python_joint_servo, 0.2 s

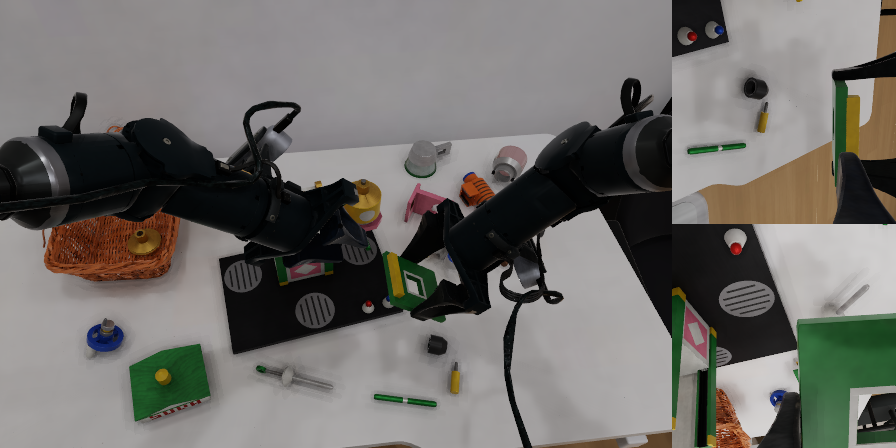R joints 8 105 -51 53 48 61, 286 -135 192, -3 60 -80, -100 4 6, 71. L joints -35 106 -68 -58 34 5, 303 -46 266, 10 -69 -72, -3 -72 69, 29. Camera 8 -5 695, 60 -7 -80, -11 -99 0
right.servo_j([0.142, 1.828, -0.889, 0.925, 0.839, 1.059])
right.gripper.move(0.071)
left.servo_j([-0.611, 1.846, -1.183, -1.018, 0.601, 0.096])
left.gripper.move(0.029)

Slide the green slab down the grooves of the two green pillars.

right.servo_j([0.157, 1.804, -0.906, 1.055, 0.904, 1.295])
right.gripper.move(0.030)
left.servo_j([-0.615, 1.854, -1.195, -1.050, 0.594, 0.111])
